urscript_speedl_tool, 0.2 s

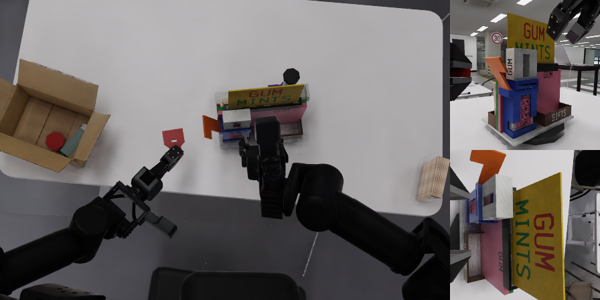R 79 1184 295, -7 74 66, 99 0 11, 57. L -118 1249 281, 65 10 76, -5 99 -9, 10. Camera 1420, 0 97 23, 100 0 0

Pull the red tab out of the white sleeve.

speedl(in_tool([-0.055, 0.131, -0.021, 0.01, -0.04, 0.06]), a=5) # right
rq_move(121) # right
speedl(in_tool([-0.131, -0.029, -0.054, -0.32, -0.22, -0.05]), a=5) # left
rq_move(255) # left
